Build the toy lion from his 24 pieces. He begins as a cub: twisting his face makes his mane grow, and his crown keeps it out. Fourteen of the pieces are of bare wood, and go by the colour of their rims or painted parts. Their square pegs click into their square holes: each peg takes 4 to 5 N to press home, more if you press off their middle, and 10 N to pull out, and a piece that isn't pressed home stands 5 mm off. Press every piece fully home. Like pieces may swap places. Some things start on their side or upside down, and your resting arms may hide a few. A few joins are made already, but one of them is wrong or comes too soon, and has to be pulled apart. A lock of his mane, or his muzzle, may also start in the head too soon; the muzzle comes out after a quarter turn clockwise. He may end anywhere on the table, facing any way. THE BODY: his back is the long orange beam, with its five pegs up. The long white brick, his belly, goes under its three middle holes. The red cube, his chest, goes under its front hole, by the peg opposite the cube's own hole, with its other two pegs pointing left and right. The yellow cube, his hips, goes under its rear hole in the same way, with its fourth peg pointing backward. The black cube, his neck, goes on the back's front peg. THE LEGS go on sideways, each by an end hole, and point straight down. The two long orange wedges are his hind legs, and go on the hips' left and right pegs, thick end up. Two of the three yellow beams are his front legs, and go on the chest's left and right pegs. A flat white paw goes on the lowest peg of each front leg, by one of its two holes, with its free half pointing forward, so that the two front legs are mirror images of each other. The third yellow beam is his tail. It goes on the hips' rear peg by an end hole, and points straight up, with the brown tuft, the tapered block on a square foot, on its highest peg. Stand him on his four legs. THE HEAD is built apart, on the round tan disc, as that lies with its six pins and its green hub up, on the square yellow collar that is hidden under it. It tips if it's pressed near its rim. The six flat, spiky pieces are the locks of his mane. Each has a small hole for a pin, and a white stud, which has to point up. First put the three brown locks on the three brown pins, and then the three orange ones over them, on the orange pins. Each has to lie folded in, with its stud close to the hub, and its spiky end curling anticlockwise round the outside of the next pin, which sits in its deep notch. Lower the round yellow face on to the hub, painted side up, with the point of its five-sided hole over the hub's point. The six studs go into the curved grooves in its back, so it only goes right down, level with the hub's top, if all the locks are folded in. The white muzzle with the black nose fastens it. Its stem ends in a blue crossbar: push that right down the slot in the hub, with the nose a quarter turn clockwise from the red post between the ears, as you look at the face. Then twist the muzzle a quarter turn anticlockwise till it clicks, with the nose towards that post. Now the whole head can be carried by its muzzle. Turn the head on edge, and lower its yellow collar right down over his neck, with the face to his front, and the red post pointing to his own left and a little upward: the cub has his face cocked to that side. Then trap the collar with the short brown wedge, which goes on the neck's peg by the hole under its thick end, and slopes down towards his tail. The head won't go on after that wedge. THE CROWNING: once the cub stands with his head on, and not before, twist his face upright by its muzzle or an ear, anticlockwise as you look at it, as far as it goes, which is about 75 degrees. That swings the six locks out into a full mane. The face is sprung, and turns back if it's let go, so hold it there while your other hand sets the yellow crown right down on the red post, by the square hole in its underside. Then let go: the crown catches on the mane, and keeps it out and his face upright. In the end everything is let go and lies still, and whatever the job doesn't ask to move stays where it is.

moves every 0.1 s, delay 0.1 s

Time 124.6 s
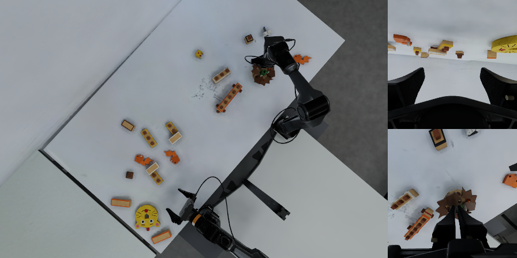C587 R576814340501600496600499505005 L471814183427541554446512417100

R501506502
R500504502
R500503501
R500503501
R500503501
